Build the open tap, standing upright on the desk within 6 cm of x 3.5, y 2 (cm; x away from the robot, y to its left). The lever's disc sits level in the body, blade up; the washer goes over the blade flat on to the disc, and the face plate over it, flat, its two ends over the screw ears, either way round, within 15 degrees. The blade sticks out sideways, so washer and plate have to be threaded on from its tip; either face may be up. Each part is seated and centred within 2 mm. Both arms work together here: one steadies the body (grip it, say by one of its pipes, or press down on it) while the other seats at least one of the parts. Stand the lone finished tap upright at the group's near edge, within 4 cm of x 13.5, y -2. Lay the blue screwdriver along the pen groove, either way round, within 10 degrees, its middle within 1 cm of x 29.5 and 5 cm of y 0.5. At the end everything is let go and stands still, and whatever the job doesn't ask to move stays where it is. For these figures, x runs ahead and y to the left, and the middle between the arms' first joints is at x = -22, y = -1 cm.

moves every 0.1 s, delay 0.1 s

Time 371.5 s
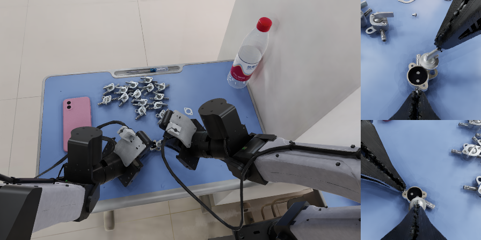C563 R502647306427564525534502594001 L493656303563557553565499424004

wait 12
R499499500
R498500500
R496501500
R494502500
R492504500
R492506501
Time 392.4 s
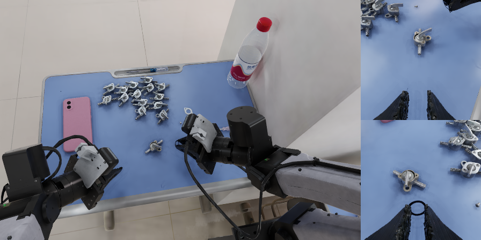C563 R510646304421554530537502593015 L477646289563556553565498424020

R476490502510498516500
R480490505509498512500
R484490504508499510500
R489487504507500508500
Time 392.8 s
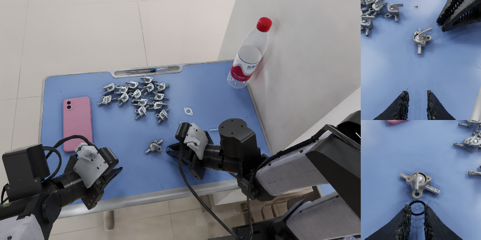C563 R506652303417548528534504594015 L477646289563556553565498424020

R491487503505500507500
R493484503505501506500
R494485503504501506500
R495484503504501505500
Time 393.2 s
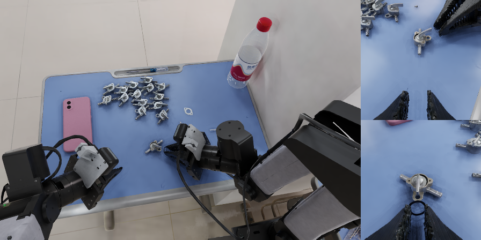C563 R504653303416546528533504594015 L477646289563556553565498424020

R496485503504501505500
R496485503504501505500
R496485503504501505500
R497487502504501504500
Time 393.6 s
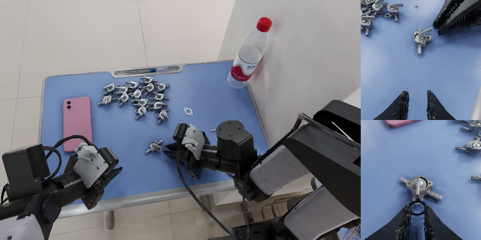C563 R504652303415545528533503594015 L477646289563556553565498424020

R498490501503501503500
R499492501503500502500
R499493502
R499496502
